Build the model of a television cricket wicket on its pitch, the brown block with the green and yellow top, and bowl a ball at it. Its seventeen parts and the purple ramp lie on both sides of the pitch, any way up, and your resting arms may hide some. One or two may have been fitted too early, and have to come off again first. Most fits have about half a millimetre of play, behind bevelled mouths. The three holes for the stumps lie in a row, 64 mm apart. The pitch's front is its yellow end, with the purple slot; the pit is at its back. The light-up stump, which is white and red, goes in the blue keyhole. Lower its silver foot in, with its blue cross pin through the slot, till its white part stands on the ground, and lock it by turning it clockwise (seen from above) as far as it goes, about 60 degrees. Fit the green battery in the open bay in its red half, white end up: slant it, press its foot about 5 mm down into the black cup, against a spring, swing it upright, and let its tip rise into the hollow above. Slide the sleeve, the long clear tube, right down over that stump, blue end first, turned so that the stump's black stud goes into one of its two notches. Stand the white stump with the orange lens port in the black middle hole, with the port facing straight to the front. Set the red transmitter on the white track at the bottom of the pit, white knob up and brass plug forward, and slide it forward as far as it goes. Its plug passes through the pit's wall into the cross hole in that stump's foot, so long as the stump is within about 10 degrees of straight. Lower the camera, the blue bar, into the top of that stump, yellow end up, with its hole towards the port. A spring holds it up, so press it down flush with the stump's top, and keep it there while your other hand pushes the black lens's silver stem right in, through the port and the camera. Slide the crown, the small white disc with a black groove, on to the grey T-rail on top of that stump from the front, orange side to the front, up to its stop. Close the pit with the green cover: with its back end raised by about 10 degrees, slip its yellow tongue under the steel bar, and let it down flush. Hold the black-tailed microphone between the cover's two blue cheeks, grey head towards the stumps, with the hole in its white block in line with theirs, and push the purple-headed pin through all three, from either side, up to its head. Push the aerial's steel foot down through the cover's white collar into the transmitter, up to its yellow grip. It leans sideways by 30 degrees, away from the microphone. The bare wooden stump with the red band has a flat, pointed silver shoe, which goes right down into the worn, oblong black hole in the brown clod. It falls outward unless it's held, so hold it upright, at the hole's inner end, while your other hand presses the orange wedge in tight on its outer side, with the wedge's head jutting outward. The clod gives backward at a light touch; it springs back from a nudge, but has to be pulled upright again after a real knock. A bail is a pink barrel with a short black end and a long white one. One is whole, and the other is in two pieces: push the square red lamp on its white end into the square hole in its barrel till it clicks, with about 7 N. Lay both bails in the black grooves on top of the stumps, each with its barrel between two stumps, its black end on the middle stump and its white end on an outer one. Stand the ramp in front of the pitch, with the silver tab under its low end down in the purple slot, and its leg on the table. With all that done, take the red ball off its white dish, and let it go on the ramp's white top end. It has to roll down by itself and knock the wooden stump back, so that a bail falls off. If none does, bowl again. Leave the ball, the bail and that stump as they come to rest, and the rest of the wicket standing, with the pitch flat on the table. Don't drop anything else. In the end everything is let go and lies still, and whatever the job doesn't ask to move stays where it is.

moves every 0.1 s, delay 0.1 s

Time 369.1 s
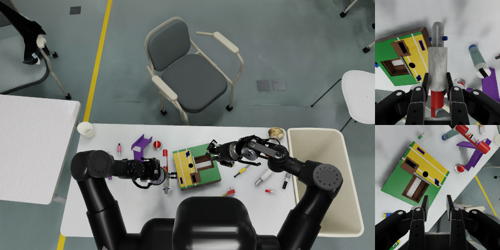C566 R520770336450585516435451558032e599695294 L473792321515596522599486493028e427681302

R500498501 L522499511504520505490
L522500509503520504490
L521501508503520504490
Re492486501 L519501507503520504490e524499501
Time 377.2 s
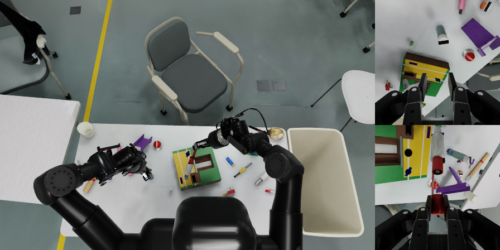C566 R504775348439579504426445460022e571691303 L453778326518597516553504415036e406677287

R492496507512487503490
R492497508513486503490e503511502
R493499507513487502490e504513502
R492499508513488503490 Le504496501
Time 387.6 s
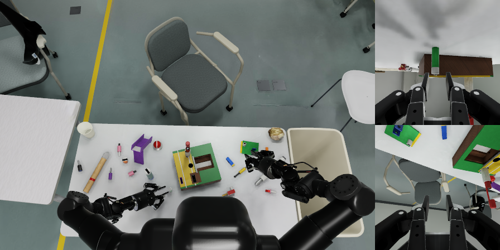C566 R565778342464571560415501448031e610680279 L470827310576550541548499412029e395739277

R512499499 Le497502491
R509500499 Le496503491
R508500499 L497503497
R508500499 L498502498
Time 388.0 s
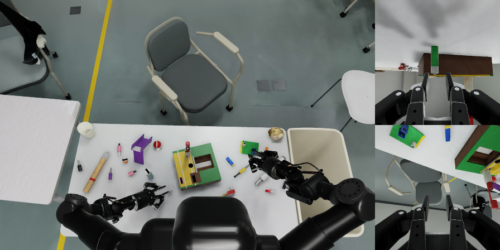C566 R568778341464571560414501448031e612681276 L470827310576550541548499412029e394740275

R508500499
R508500499
R505500499
R503500500
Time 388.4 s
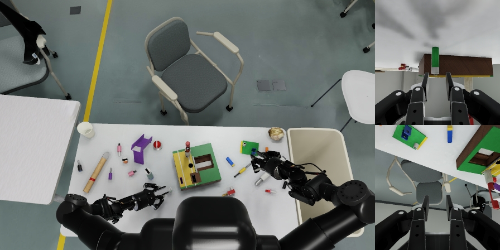C566 R571778341464571561414501448031e613681275 L470827310576550541548499412029e394740274

hold
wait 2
L501507498
L501514496
L504511495
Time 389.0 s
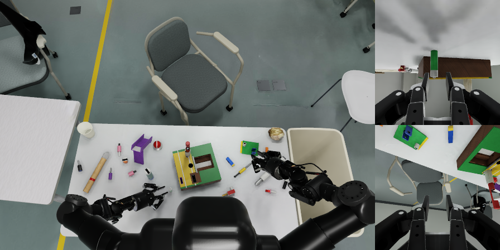C566 R571778341465571560414501448031e613681275 L469829310576550542548500412029e394741274

L508507499
L510505503
L510504504
L509503503e504507496
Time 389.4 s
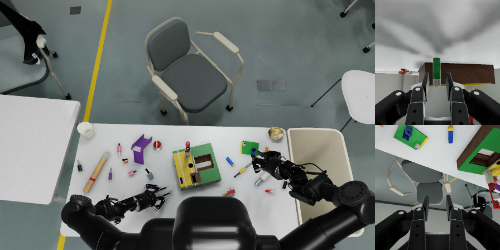C566 R571778341465571560414501448031e613681275 L472833310576550541548500412029e397744274

L506502502e502506495
L505504499
L506504500
L508502502
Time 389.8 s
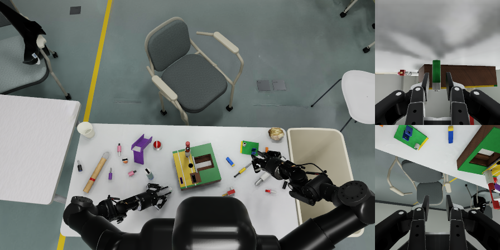C566 R571778341465571560414501448031e613681275 L473834311576550541548500412029e398746274

L507502502
L505501502499500499471
L503500501500500499471
L502499501500500500484
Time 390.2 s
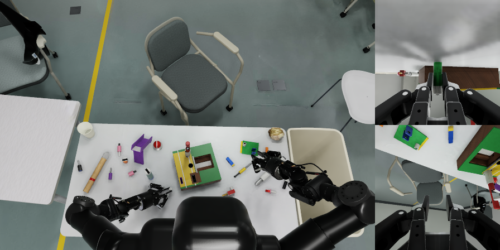C566 R571778341465571560414501448031e613681275 L475835312576550541548499412013e399747274

L502499501500500500488
L502499501500500500488
L501499501500499499488
L501499502
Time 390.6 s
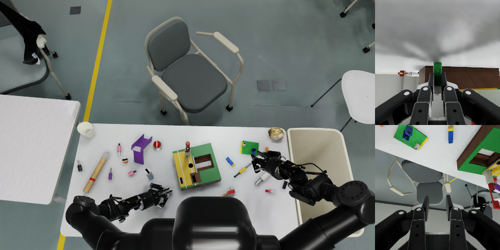C566 R571778341465571560414501448031e613681275 L475835312576550541548499412013e399747274

hold
hold
L502499500
L502499500
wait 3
L501487500
L501474500
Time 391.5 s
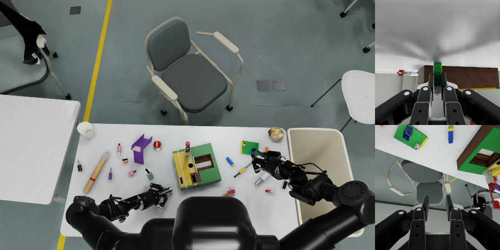C566 R571778341465571560414501448031e613681275 L476834312576550541548498413013e398746274

L497465503502498501490
L495462505502496502490
L492453508502494501490
L488444513504493499490
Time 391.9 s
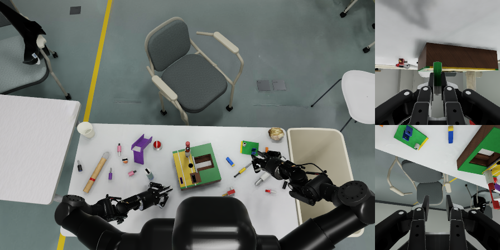C566 R571778341465571560414501448031e613681275 L476819312574550544552499414013e392738273

L483445522505493497490
L481449529506494497490
L489463533506496496490
L498476533506497495490
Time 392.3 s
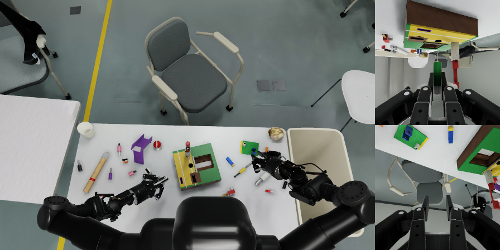C566 R571778341465571560414501448031e613681275 L471799320573543554559501419013e386726271

L503482533506498495490
L505487521504500496490
L511493521503500496490
L517497527504500495490
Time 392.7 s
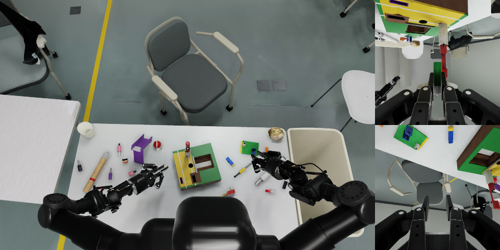C566 R571778341465571560414501448031e613681275 L472792332573535558561502421013e387726273

L523495531505501493490
L517497520503501495490
L520500518503501495490
L522502520504501495490e517525507
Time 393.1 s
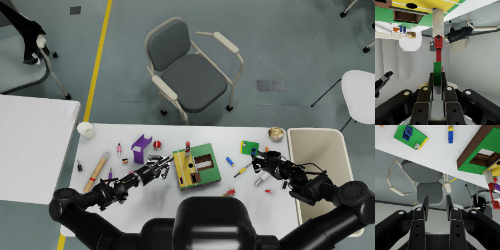C566 R571778341465571560414501448031e613681275 L479791342576526560562502421013e392732278

L523502519504501495490e517525506
L518507511501500496490
L512504507501501497490
L510502507501501497490
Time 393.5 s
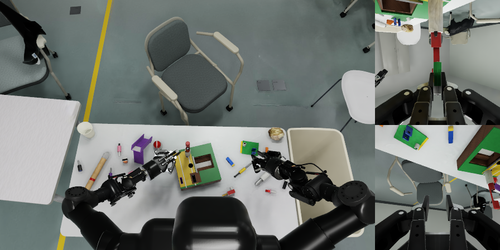C566 R571778341465571560414501448031e613681275 L486792349577519561561501421013e398740281

L509503507501500497490
L510503506502501497490e510516496
L508503504e508516494
L505508501500500498490
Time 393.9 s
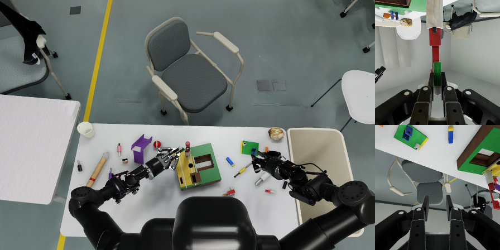C566 R571778341465571560414501448031e613681275 L489792352579514560561501421013e402745281

L506505501
L506503502500501498490
L506502503
L504502504501500499490e506510495
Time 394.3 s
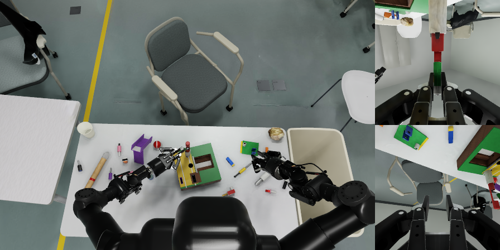C566 R571778341465571560414501448031e613681275 L491795353579512560560499420013e405748281

L503499502e504508494
L501504497
L501503498
L501501499
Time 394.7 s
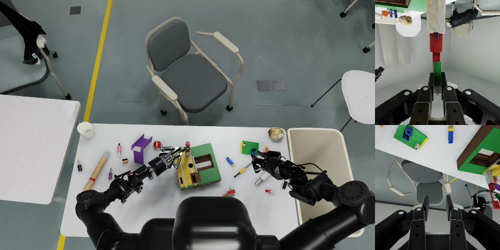C566 R571778341465571560414501448031e613681275 L492794354579510560561500421013e406750280

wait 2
L502503500499502501490
L504506502499504501490
L506506504499504501490
L507506504499504501490
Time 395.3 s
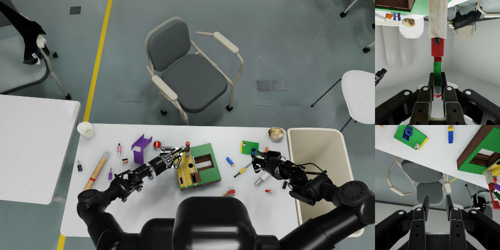C566 R571778341465571560414501448031e613681275 L493797354581512557558499418013e407751281

L505504503498502503490
L503502503497501505490e499500499
L502502501497501506490e497498499
L500503500496500505490
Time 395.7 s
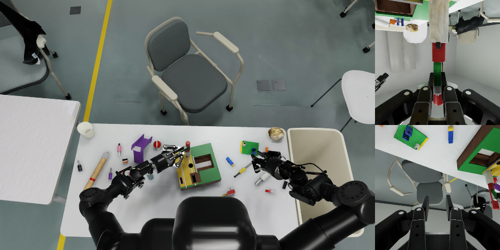C566 R571778341465571560414501448031e613681275 L495798355582518555556499417013e408750282

L500503501496500506490
L500503502497500506490
L499503501497500506490
L499504501496500506490
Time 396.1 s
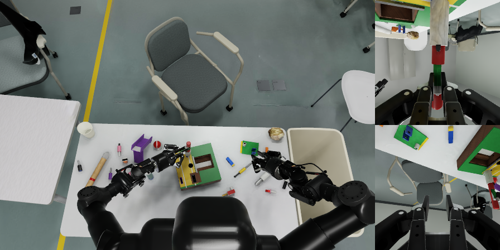C566 R571778341465571560414501448031e613681275 L496799355580526554556499417013e407749283

L499503501496500506490
L500503501496500506490
L500502501496500506490
L499501501496500507490
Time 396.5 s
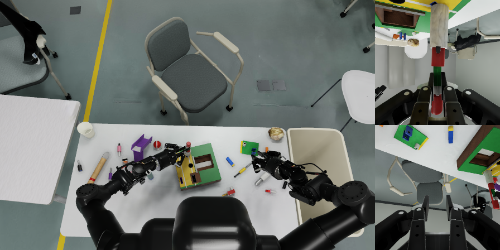C566 R571778341465571560414501448031e613681275 L496799356578535552556498417013e407746285

L499501501497500507490
L500501501497500506490
L500501500496500506490
L500501500496501506490
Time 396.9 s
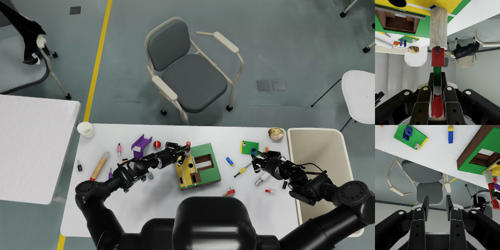C566 R571778341465571560414501448031e613681275 L497799356574544550556499417013e407743288

L499501501496501506490
L500501501496500506490
L501501500498500504490
hold
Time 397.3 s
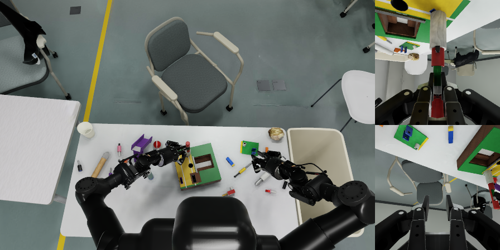C566 R571778341465571560414501448031e613681275 L497799357571552547556498417013e408741290

L499502499
L499502499
L499502499
L499502499
L499502499
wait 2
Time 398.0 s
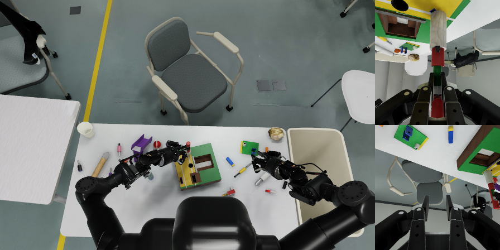C566 R571778341465571560414501448031e613681275 L497799356571553547556499417013e408741290

L499499500501500499490
L499496500502500497490
L498498499
hold
hold
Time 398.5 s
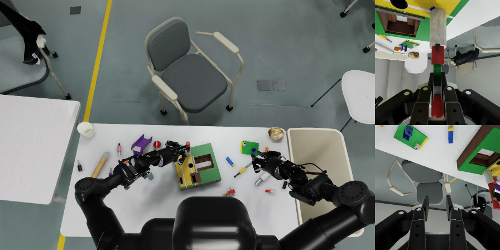C566 R571778341465571560414501448031e613681275 L496799356572551548556499417013e407741290

hold
L500499500500500500514
L500500500500500500508
L500500500500500500505
hold
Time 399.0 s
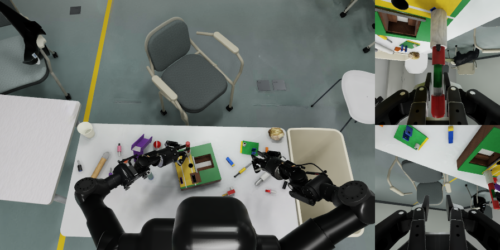C566 R571778341465571560414501448031e613681275 L496799356572551548556499417021e406741289

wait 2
L492493495
L483487490
L476486489500497501500
L475488488500494501500
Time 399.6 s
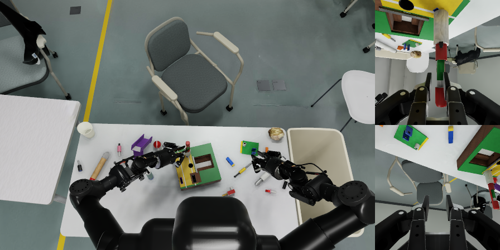C566 R571778341465571560414501448031e613681275 L493796353572551547556499417021e403739287

L478499487500488501519
L479510487499483501519
L492520486499482500512
L502525489500482500500
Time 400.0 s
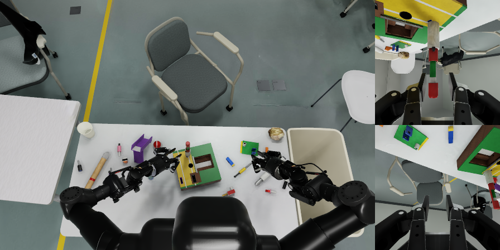C566 R571778341465571560414501448031e613681275 L483797349558551563573501432039e399741280

L516527491499485499500
L521524496499489498500
L519519499500491498500
L514515499500493498500
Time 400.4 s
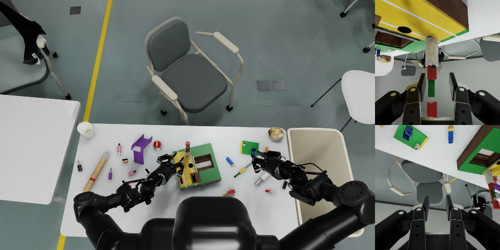C566 R571778341465571560414501448031e613681275 L487806348546551572584501445039e405751278

L512512501500495499500e518520490
L509510504500496499500e517518489
L508510501499497498500
L507507501499497499500
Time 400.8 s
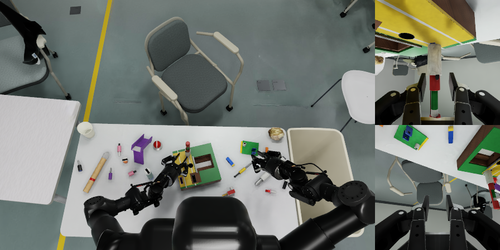C566 R571778341465571560414501448031e613681275 L491812349542551576588500452039e412758275

L505504503
L505504503500498499500e511510492
L504504504501497499500e511511490
L506507500
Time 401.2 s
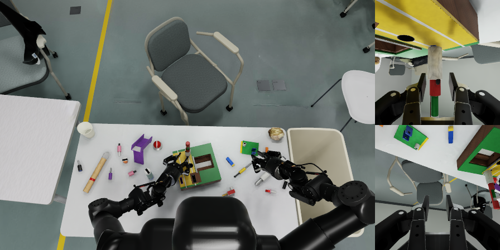C566 R571778341465571560414501448031e613681275 L492813350539550577589500455039e415761274

L504504501499498500500
L502501501
L502499501
hold
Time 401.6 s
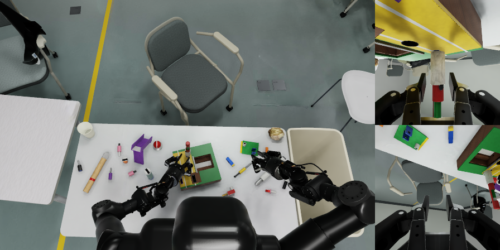C566 R571778341465571560414501448031e613681275 L493814350538551577590500456039e419763273

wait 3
L502503507501498499500
L505505512501496499500
L507505512501496500500
L508503510501496500500
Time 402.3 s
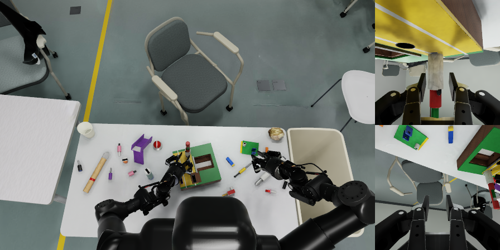C566 R571778341465571560414501448031e613681275 L494816353535550579592500460039e421764273

L505501506
L505500505
L502501506
L503502506
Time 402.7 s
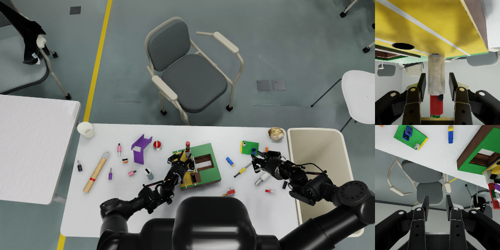C566 R571778341465571560414501448031e613681275 L495818356532550580593500463039e425765275

L504502506
L504502506
L503501505
L502500502500500499461
